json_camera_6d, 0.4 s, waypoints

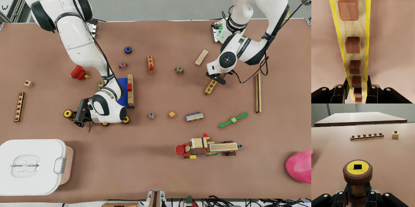R -476 70 938, -90 5 42, 11 -93 34, 31. L 429 -223 1042, 32 -8 94, -81 -54 23, 32. Camera 933, -2 -35 -94
{"right": {"position": [-0.476, 0.070, 0.938], "rotation": [-0.413, -0.355, -0.838, 0.106, -0.933, 0.343], "gripper": 0.031}, "left": {"position": [0.429, -0.223, 1.042], "rotation": [-0.489, 0.839, 0.238, -0.813, -0.537, 0.225], "gripper": 0.032}}

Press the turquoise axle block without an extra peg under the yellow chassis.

{"right": {"position": [-0.476, 0.070, 0.938], "rotation": [-0.414, -0.357, -0.837, 0.108, -0.933, 0.344], "gripper": 0.000}, "left": {"position": [0.429, -0.223, 1.041], "rotation": [-0.493, 0.838, 0.234, -0.813, -0.539, 0.219], "gripper": 0.000}}
